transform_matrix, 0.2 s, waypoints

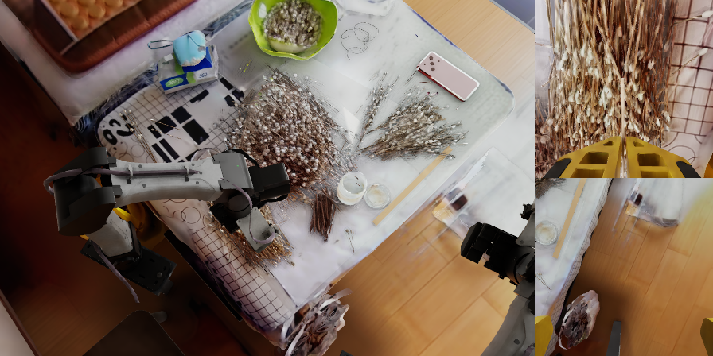R 274 -353 309, 43 1 -90, 0 -100 -1, 94. L 184 113 87, 0 0 -100, -92 40 0, 1. Camera -59 -77 1088, 33 17 -93, 45 -89 0
right matrix: 0.903 0.001 0.430 0.274 -0.003 -1.000 0.008 -0.353 0.430 -0.008 -0.903 0.309; gripper: 0.094
left matrix: -0.403 -0.915 0.003 0.184 -0.915 0.403 -0.001 0.113 0.000 -0.003 -1.000 0.087; gripper: 0.001

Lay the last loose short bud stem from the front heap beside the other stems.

right matrix: 0.902 0.001 0.431 0.274 -0.002 -1.000 0.008 -0.353 0.431 -0.008 -0.902 0.309
left matrix: -0.319 -0.948 -0.009 0.204 -0.948 0.319 0.011 0.169 -0.007 0.011 -1.000 0.084; gripper: 0.000
